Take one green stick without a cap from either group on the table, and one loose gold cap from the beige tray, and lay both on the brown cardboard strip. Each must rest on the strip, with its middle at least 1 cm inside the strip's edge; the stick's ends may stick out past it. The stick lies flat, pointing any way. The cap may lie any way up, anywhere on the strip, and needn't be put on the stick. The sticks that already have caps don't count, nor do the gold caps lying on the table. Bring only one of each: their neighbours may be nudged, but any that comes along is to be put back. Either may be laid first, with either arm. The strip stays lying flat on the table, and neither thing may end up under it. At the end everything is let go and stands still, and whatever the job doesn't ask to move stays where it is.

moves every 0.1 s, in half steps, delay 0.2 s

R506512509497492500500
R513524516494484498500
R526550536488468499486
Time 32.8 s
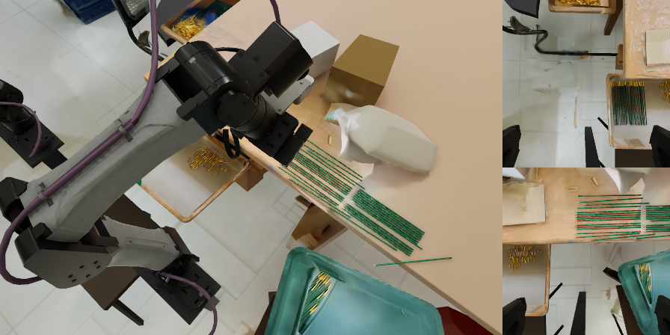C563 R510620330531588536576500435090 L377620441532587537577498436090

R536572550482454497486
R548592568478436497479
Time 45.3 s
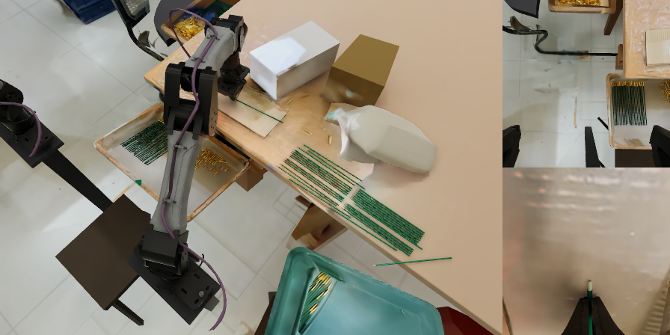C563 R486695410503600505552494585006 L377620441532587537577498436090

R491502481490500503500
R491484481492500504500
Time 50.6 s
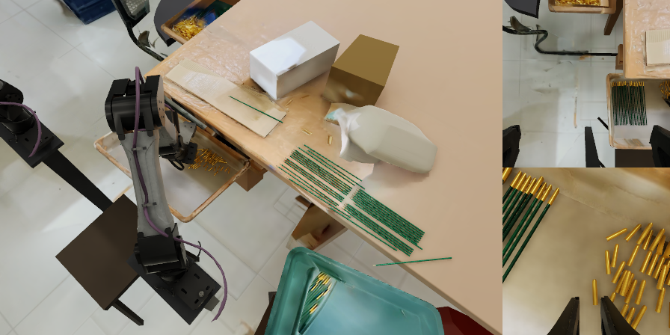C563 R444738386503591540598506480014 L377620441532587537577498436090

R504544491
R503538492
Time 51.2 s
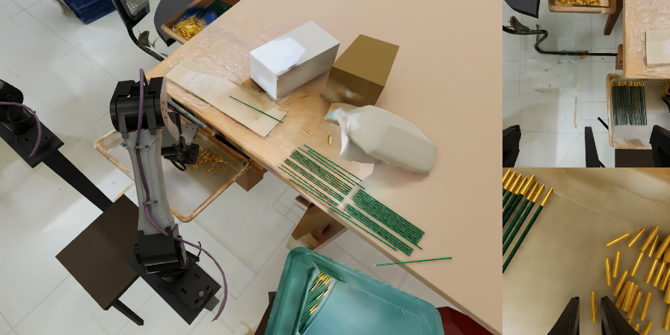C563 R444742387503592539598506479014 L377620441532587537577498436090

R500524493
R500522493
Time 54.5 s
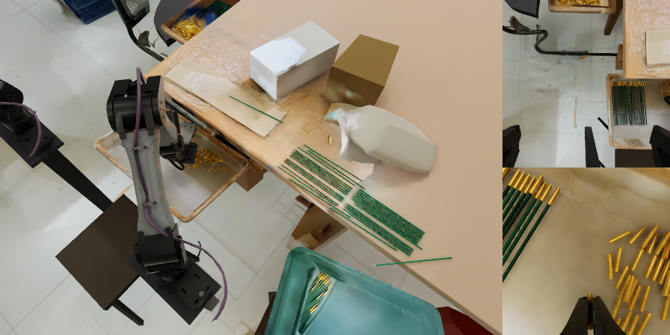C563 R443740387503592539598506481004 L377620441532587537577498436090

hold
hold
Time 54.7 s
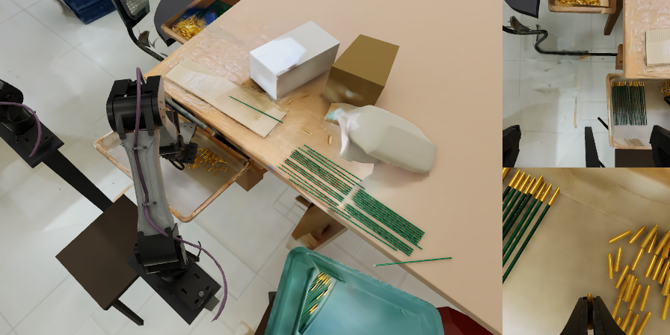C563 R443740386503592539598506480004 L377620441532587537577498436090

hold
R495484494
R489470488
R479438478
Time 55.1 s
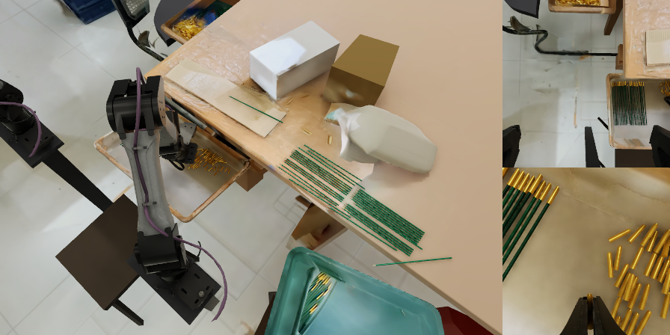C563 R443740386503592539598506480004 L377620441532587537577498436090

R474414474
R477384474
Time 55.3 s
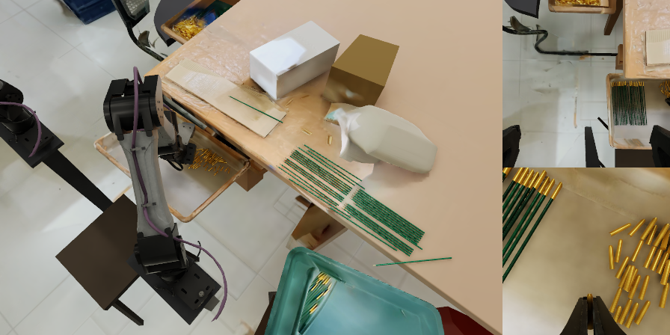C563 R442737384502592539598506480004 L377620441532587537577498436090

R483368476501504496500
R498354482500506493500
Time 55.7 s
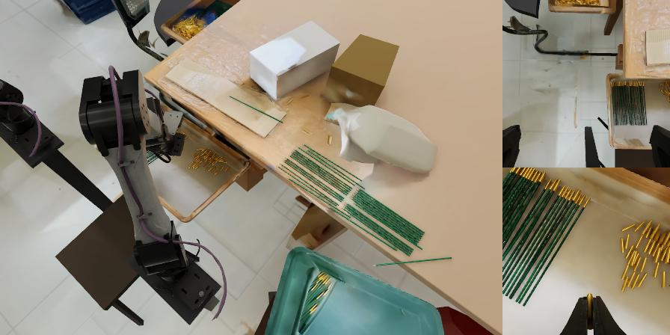C563 R436716383500590543598508482004 L377620441532587537577498436090

R547366509496504488500
R577394550499504487500
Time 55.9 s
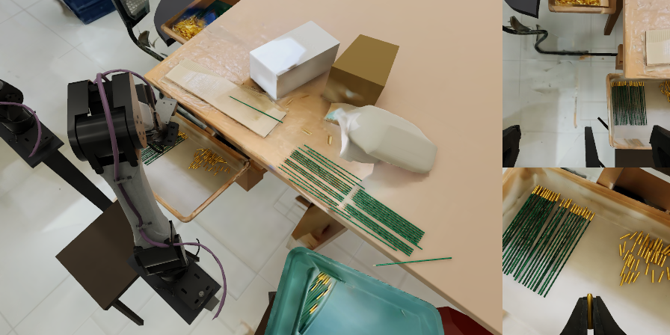C563 R436702383501589546598509482004 L377620441532587537577498436090

R604418581503502485500
R627458602504500483500
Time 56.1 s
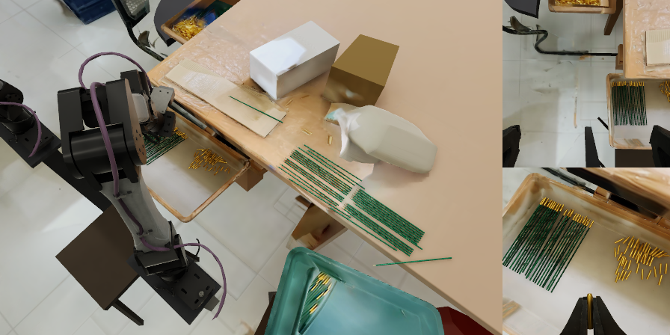C563 R437690385502588548598508481004 L377620441532587537577498436090

R625488610503496485500
R617514615502492487500
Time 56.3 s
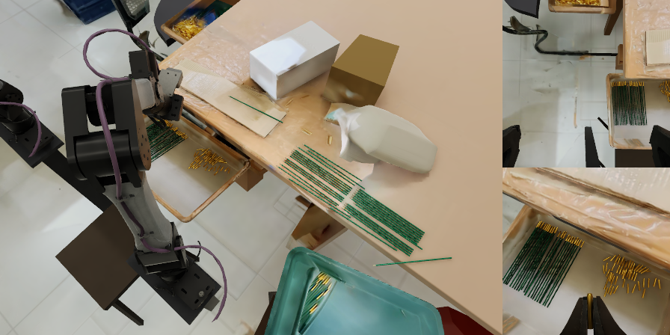C563 R446681393506586551597506478004 L377620441532587537577498436090

R612522616505490489500
R591538601506490492500
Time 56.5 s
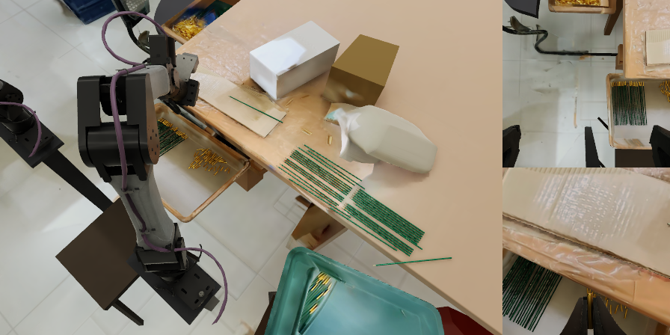C563 R457679402511584553597503476004 L377620441532587537577498436090

R570556584506490495500
R538572557503490495500
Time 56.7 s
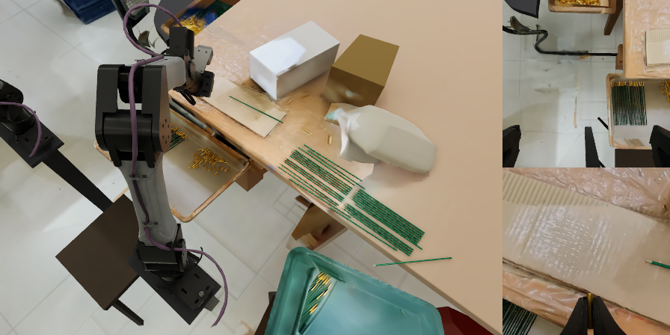C563 R466681410513583554597501476004 L377620441532587537577498436090

R520576538502492497500
R510558527504492498500
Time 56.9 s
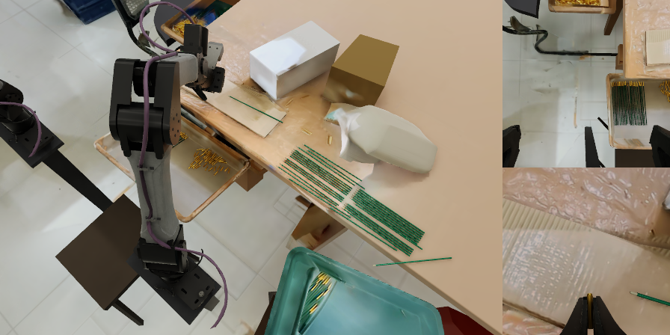C563 R471685415513583554597500476004 L377620441532587537577498436090

R510540527506494499500
R511526522507496500500
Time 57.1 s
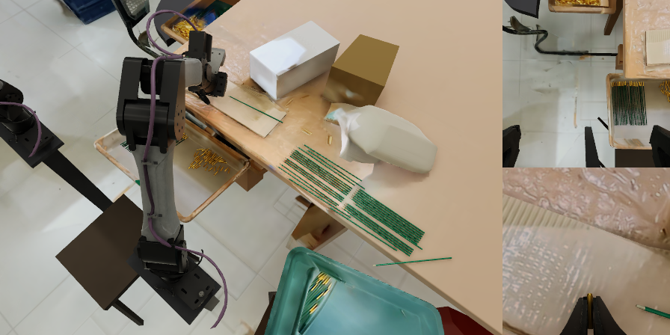C563 R472691416513584553597499478004 L377620441532587537577498436090

R510522517
R511522512
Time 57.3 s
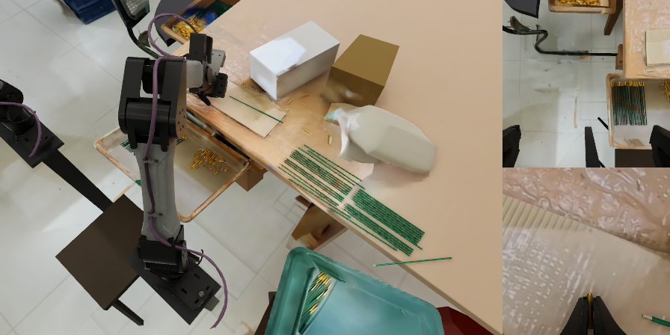C563 R472692417512583555598499479004 L377620441532587537577498436090

R511524508
R513526506
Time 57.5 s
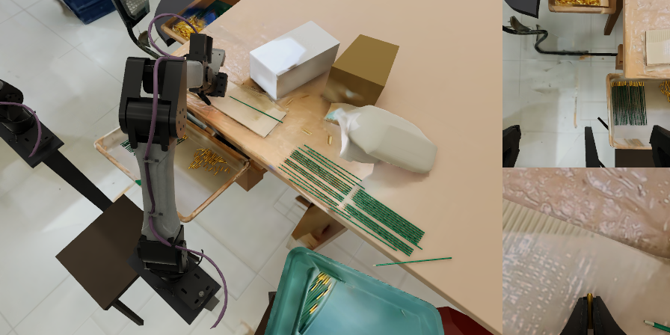C563 R472692418512582556598500479004 L377620441532587537577498436090

R511526505
R509524504
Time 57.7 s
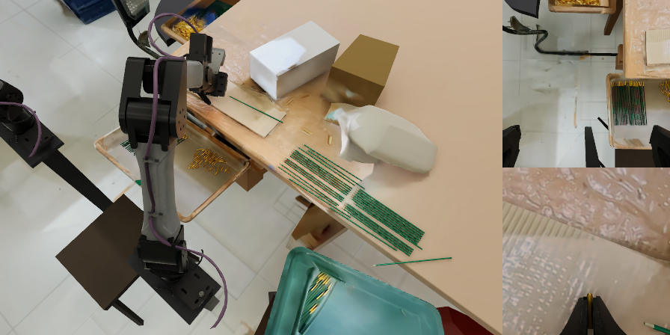C563 R472692419512582557598500479004 L377620441532587537577498436090

R505514503
R502506504
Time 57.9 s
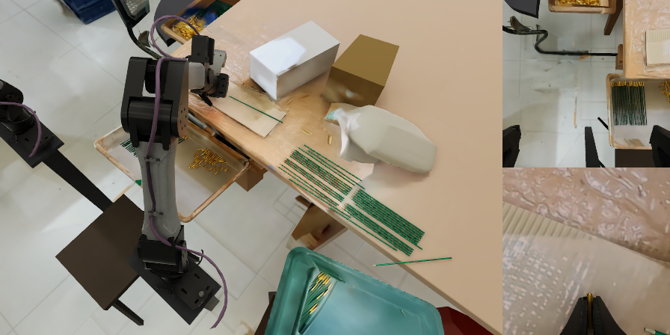C563 R473693419512582556598500479004 L377620441532587537577498436090

R502506501
R501506498
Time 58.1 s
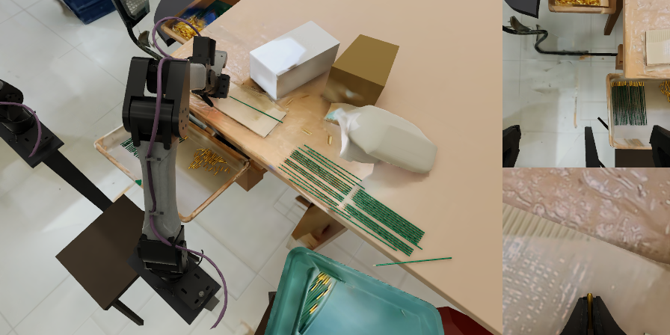C563 R473694419512581557598500480004 L377620441532587537577498436090

R501506498
R501506498
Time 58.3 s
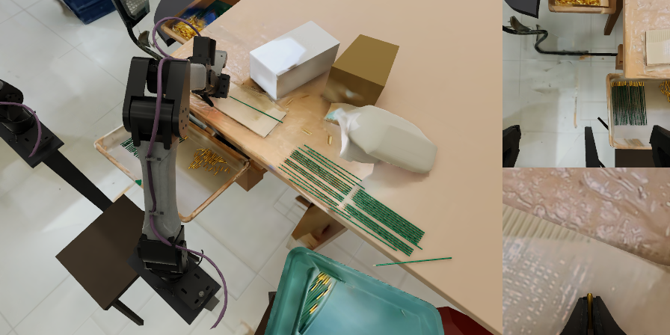C563 R473694420512581557598500480004 L377620441532587537577498436090

R500504497
R501506496
R501504496
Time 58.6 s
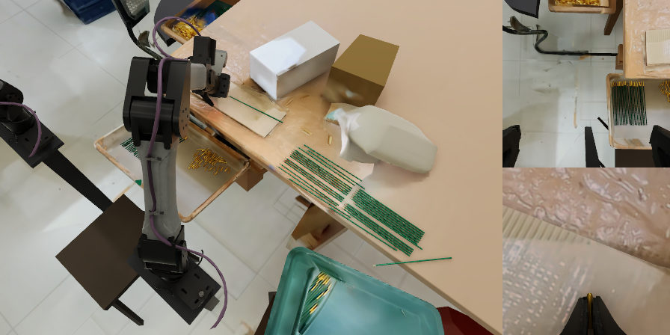C563 R473694420512581557598500480004 L377620441532587537577498436090

R501504496
R501504496
R501504496497500500517
R501502496497500500517
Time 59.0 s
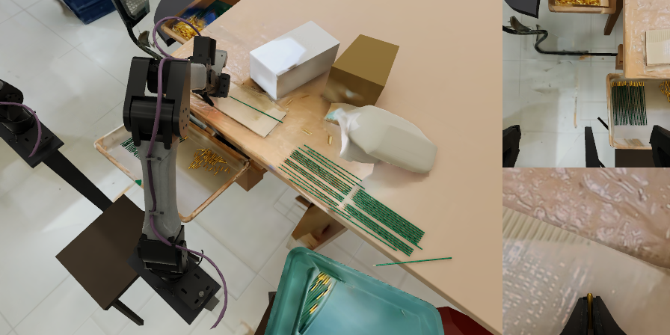C563 R473694420512581557598500480004 L377620441532587537577498436090

R498502496497500500511
R491500496
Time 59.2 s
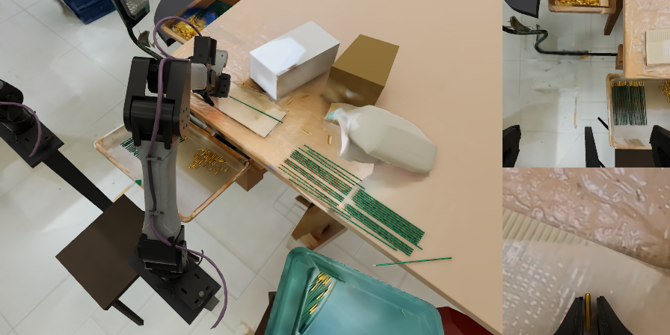C563 R474694420512581557598500479014 L377620441532587537577498436090

R491484496
R495470497
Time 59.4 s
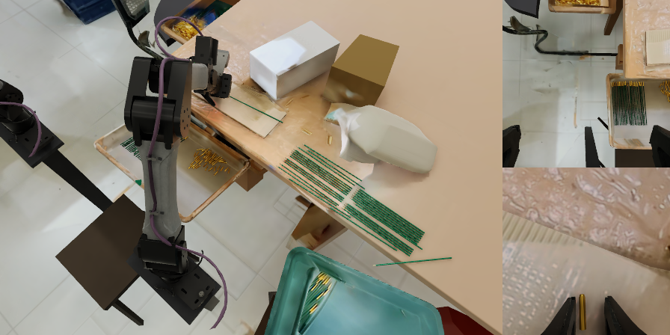C563 R474694420512581557598500479020 L377620441532587537577498436090

R494438488
R494408481
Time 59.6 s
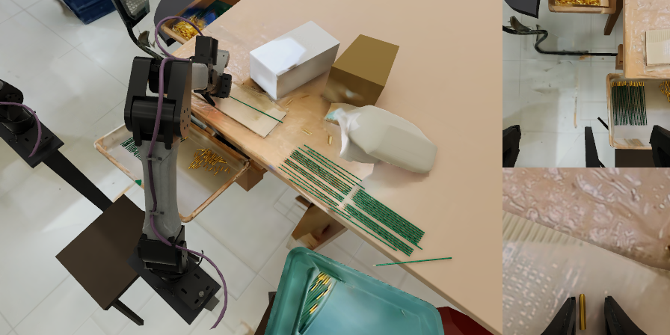C563 R474694420512582556598500479020 L377620441532587537577498436090

R490392469
R490376469508500499500
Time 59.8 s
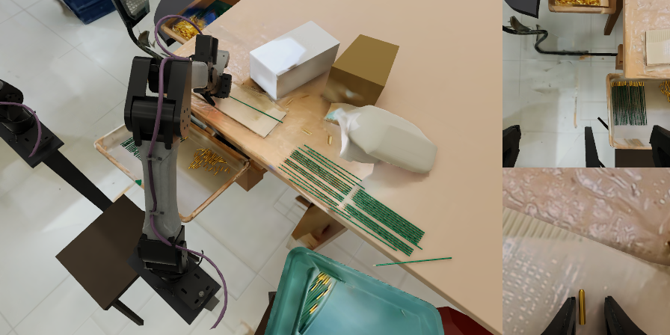C563 R474694418512584554598500479020 L377620441532587537577498436090

R490386476514500498500
R491412479511500498500
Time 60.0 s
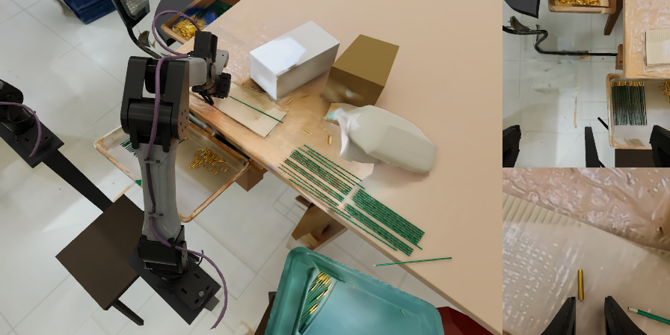C563 R474689415512585551598499479020 L377620441532587537577498436090

R490442486508500499500
R492456494508500499500
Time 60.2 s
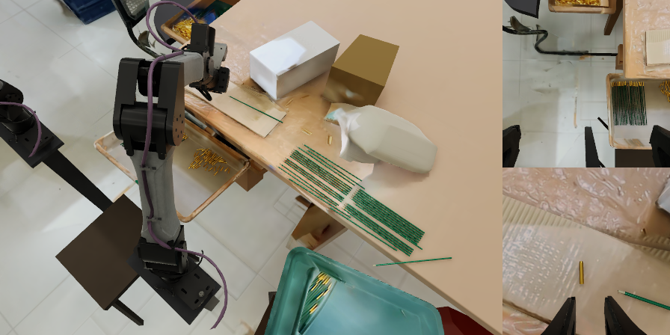C563 R474682413512584553598499479020 L377620441532587537577498436090

R493456500511500498500
R494452505514500498500
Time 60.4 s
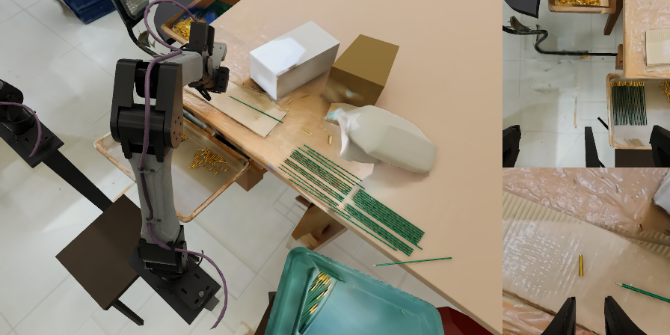C563 R473682412512585552598499479020 L377620441532587537577498436090

R494450508514500498500
R495446511514500498500
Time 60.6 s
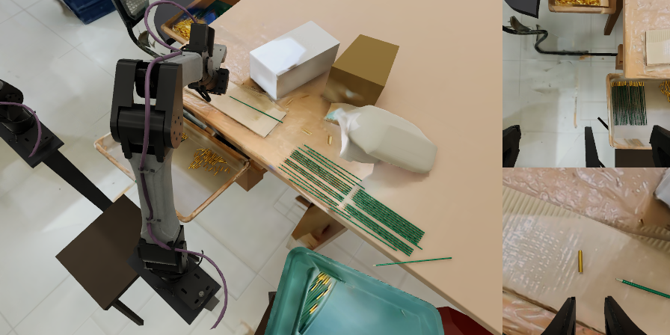C563 R473682411512585551598499479020 L377620441532587537577498436090

R494448513514500498500
R498462510511500498500
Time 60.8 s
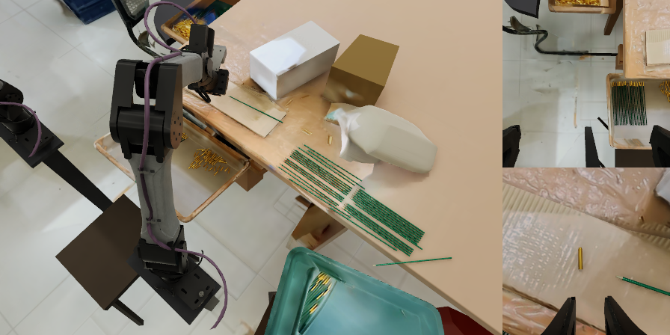C563 R473682411512585551598499479020 L377620441532587537577498436090

R500484507507500500500
hold
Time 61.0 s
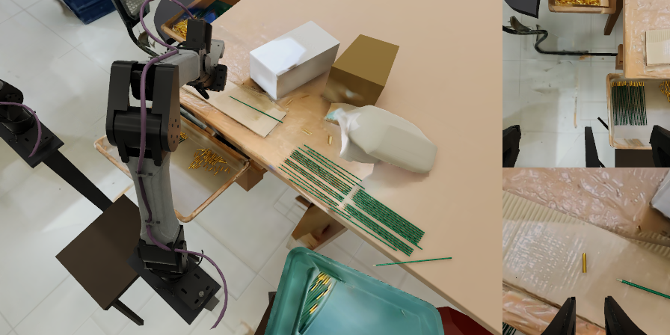C563 R472677411512583554598500480020 L377620441532587537577498436090

R503506500
R503506500
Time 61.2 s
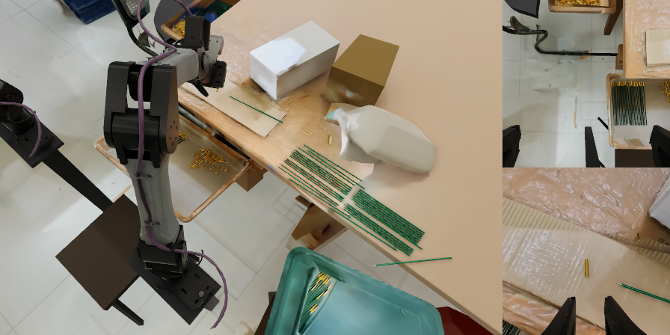C563 R472675412512582556598500480020 L377620441532587537577498436090

R503504500
R503504500
